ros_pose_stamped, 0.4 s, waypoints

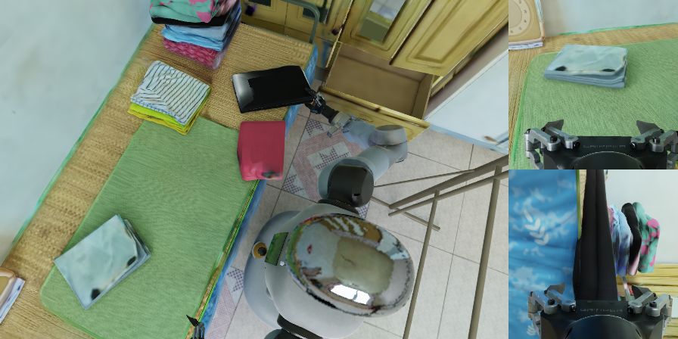R 211 -746 23, 94 -35 -2, 2 -1 100, 95. L 303 335 180, 79 -20 -58, -26 -97 -2, 103. Camera 144 50 1233, 11 -28 -95, -93 -37 0
right_pose: {position: {x: 0.2109, y: -0.7456, z: 0.0233}, orientation: {x: 0.590, y: 0.405, z: 0.399, w: 0.574}}
right_gripper: {position: 0.0955}
left_pose: {position: {x: 0.3033, y: 0.3352, z: 0.1797}, orientation: {x: 0.881, y: -0.119, z: 0.456, w: 0.053}}
left_gripper: {position: 0.1034}

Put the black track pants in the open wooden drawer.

right_pose: {position: {x: 0.2333, y: -0.7545, z: 0.0226}, orientation: {x: 0.584, y: 0.398, z: 0.400, w: 0.583}}
right_gripper: {position: 0.0910}
